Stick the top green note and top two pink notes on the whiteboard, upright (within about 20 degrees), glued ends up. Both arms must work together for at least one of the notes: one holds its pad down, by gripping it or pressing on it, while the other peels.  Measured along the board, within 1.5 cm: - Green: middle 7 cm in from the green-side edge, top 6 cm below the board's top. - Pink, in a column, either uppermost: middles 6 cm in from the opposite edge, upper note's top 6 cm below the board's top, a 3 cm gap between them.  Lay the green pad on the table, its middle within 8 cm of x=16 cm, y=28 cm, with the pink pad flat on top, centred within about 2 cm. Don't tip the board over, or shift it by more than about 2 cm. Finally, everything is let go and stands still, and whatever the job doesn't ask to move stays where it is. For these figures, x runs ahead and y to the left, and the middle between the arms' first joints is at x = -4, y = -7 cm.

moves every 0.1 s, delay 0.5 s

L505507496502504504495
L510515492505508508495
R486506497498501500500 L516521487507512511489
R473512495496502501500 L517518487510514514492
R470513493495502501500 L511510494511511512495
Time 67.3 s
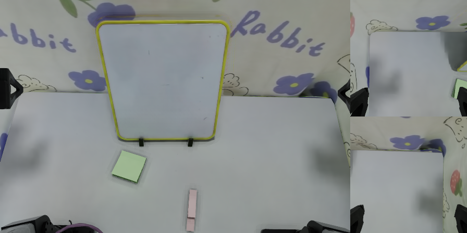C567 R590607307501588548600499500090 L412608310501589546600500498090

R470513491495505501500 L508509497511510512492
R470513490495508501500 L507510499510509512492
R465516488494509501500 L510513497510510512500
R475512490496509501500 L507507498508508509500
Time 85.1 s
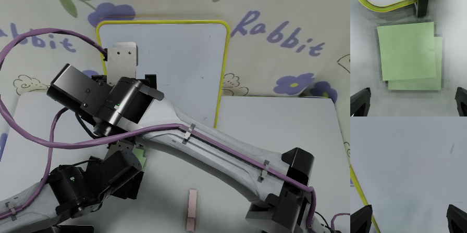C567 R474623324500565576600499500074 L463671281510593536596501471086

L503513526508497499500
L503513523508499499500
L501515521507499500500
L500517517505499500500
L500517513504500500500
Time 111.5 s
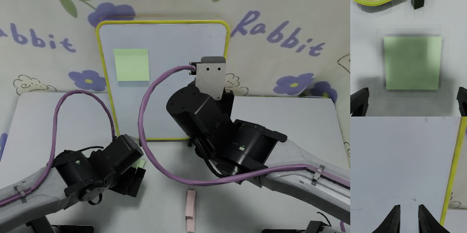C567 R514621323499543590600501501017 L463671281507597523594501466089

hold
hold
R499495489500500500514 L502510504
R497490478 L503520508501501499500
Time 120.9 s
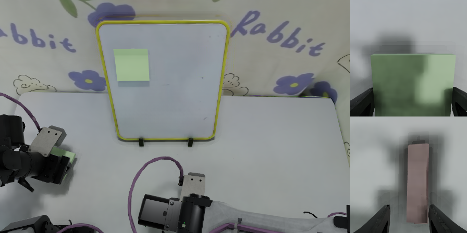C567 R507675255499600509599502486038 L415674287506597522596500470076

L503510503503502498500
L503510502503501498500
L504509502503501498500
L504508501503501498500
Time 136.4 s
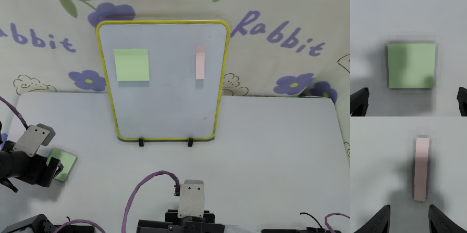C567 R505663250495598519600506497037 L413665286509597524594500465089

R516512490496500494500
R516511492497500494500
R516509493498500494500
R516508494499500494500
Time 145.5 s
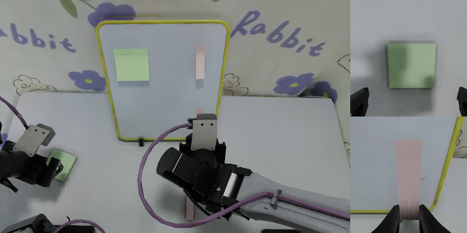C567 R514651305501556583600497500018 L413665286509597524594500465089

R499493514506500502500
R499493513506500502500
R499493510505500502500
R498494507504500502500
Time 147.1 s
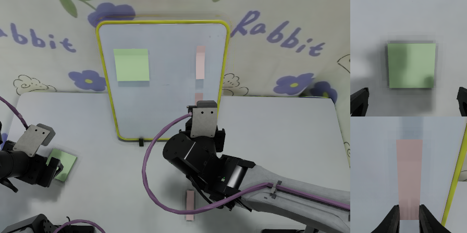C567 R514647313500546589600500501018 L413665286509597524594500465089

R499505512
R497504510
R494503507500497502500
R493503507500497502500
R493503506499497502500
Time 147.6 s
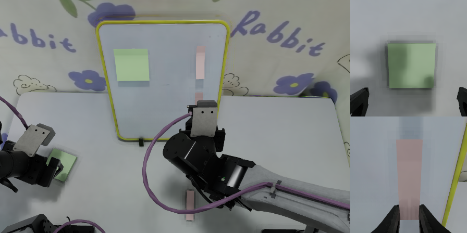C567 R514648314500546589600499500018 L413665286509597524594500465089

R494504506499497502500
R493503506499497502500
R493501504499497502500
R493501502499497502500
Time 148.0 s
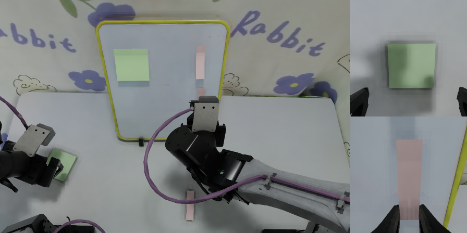C567 R515649317502545589600499498018 L413665286509597524594500465089

R493500501499497502500
R493500501499497502500
R493500500499497502500
R493500500499497502500
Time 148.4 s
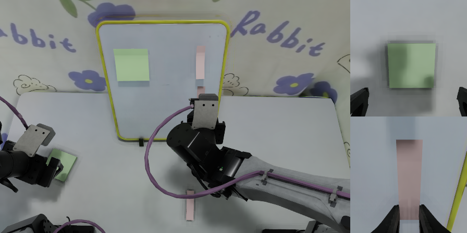C567 R515650319502544590600499498018 L413665286509597524594500465089

R494500500499497501500
R495500500
R497500500
hold
hold
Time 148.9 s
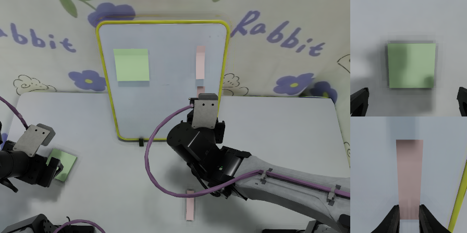C567 R515651319502545590600500498018 L413665286509597524594500465089

hold
hold
hold
hold
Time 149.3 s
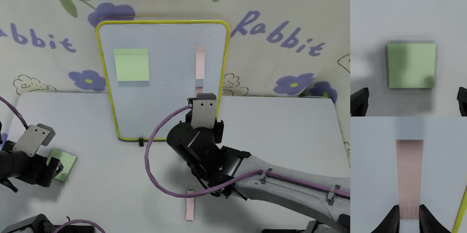C567 R514651319499545589600500501018 L413665286509597524594500465089

hold
hold
hold
R500499500500500500514
R500499500500500500514
R500499500500500500508
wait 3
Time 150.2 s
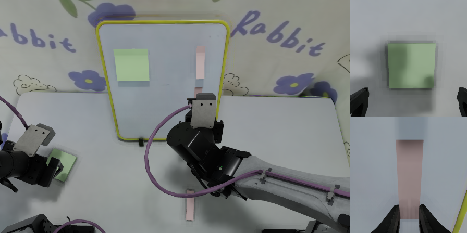C567 R514651319499545589600500501023 L413665286509597524594500465089

R500492494
R500484489
R501472498500500500480
R501460509501501502480
R502466514502501502478
R503479513501501501483
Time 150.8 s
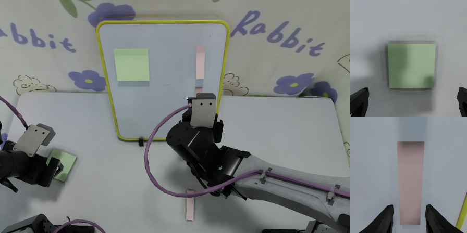C567 R513651319499545589600500501031 L413665286509597524594500465089

R505490509500500500483
R503493507500499500483
R501494507
R501496508
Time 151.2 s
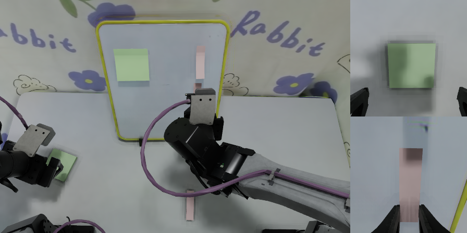C567 R513644320499546589600500501018 L413665286509597524594500465089

R500496507
R500496506
R500497504
R500497504
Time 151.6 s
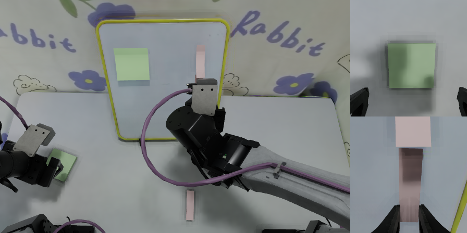C567 R513641323499546589600499501018 L413665286509597524594500465089

R500497504
R500497504
R500497503
R500498502
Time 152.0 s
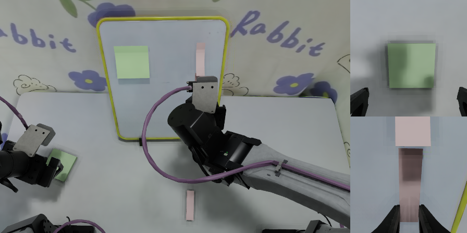C567 R514641324499547588600499502018 L413665286509597524594500465089

hold
hold
hold
hold
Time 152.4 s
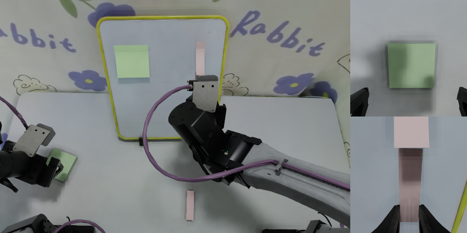C567 R514641325498546589600500502018 L413665286509597524594500465089

R499499498
R498499496
R498500494
R498500492
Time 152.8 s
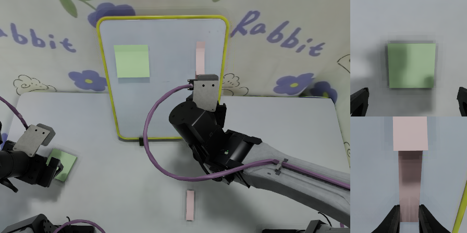C567 R514640325498546589600501502018 L413665286509597524594500465090

R499504491
R499508489500500500490
R500512487
R501517486
R502517487
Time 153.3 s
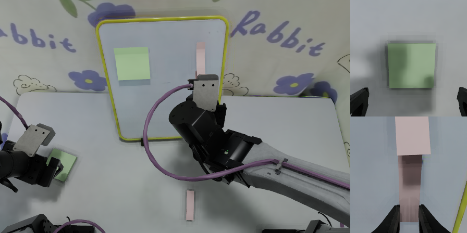C567 R514640325498545589600501501018 L413665286509597524594500465090

R503518487
R503518488
R503519487
R503517488498500497490
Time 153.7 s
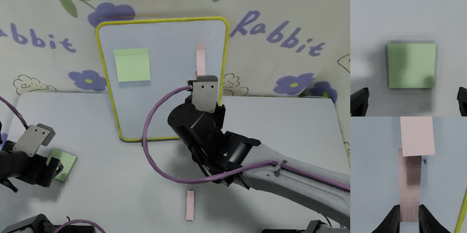C567 R513641324498544590600502502018 L413665286509597524594500465090

R503517489498500497490
R504517488
R504519487
R504518488
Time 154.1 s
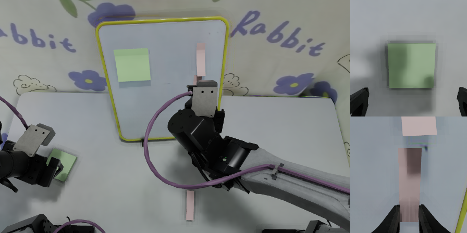C567 R513643323497544590600503502018 L413665286509597524594500465090

R504515490
R504512491
R504510491
R504511491
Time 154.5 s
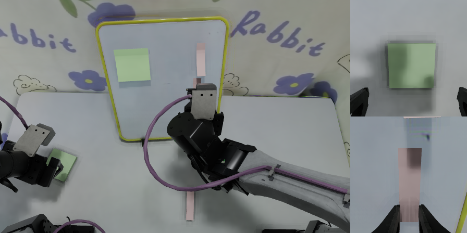C567 R512645322497544590600502502018 L413665286509597524594500465090

R504509492
R503506495
R502502498
R502501499
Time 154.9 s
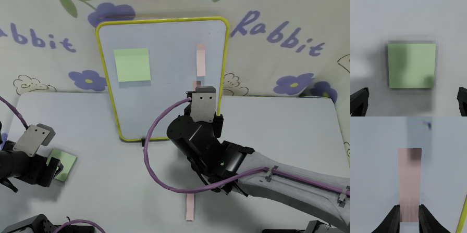C567 R512646321497545589600502502018 L413665286509597524594500465090

R502501499
hold
hold
hold
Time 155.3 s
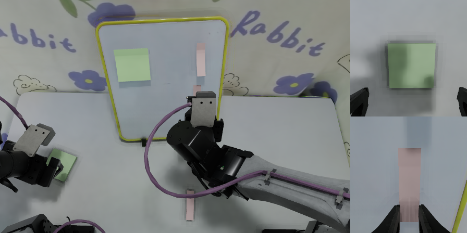C567 R513648319498545589600501502018 L413665286509597524594500465090

hold
hold
R500500501502499501490
R500500502503499502490
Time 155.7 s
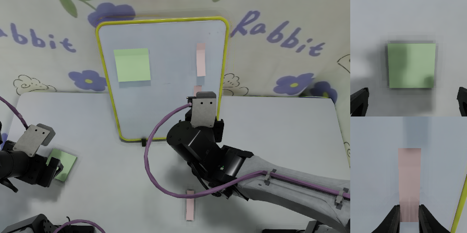C567 R513649319498546589600500502018 L413665286509597524594500465090

R499499503505499502490
R497495506506498503490
R497494507507498504490
R497495507507498503490
R496495507507498503490
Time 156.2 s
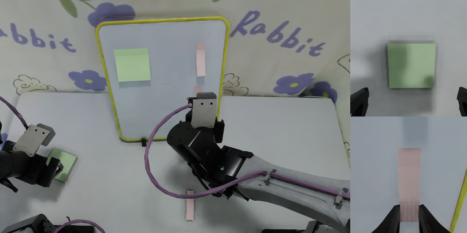C567 R514650319499546589600500502018 L413665286509597524594500465090

R496495508507498503490
R497495507506499503490
R497495506504500502490
R498495506503500502516
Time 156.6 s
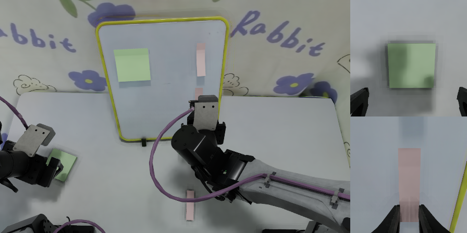C567 R514650318497543590600501503018 L413665286509597524594500465090

R498496506502500501516
R498497505502500501514
R499498504
R500498503
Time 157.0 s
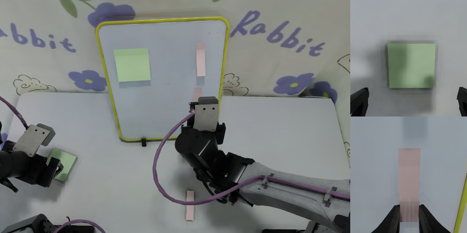C567 R514650319494538592600502505018 L413665286509597524594500465090

R500498502
hold
hold
hold
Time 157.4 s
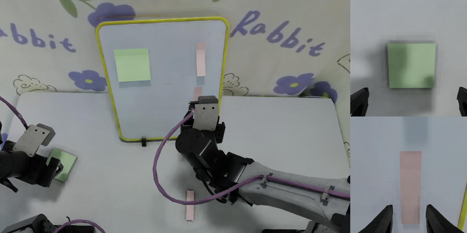C567 R513650320494537593600503505032 L413665286509597524594500465090

hold
hold
hold
hold
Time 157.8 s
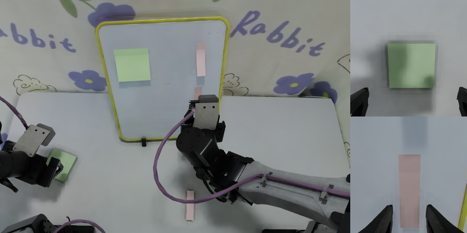C567 R514649320494536593600503505032 L413665286509597524594500465090

hold
R499503499
R498505498
R498505498
R498506497
R498507497
R499506497500499500495
R500505497500500500495
R501503497500500500495
R501503497500500500495
R501504497500500500495
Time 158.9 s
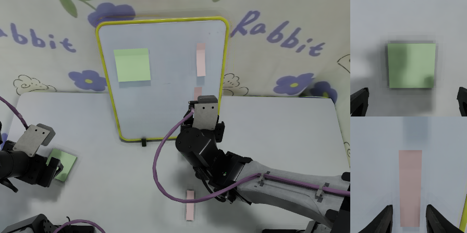C567 R513651320494536593600503505032 L413665286509597524594500465090

R501504497500500500495
R502504497500500500495
R501504497500500499495
R500502498500500500495
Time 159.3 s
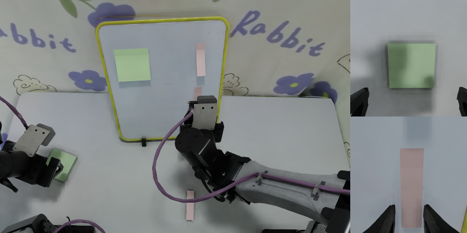C567 R513651321494536593600503505025 L413665286509597524594500465090

R499500498500500500495
R500500499500500500495
R500500499500500500495
R500500500500500500509
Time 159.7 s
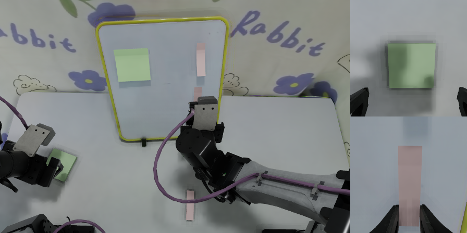C567 R513652320494536593600503505019 L413665286509597524594500465090

hold
hold
hold
R501497502
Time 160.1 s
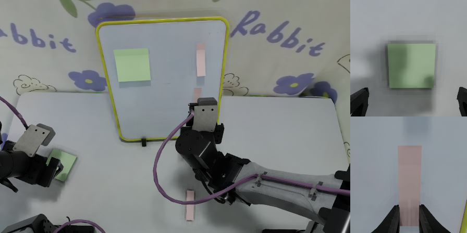C567 R513652320494536593600503505018 L413665286509597524594500465090

R501495503
R501492505
R502490507501501500500
R500489507502500500500
R500488508503500501500
R500487509504500501500
R500487510505500501500
R500488508504500501500
R500491507503500501500
R501494506502501500514
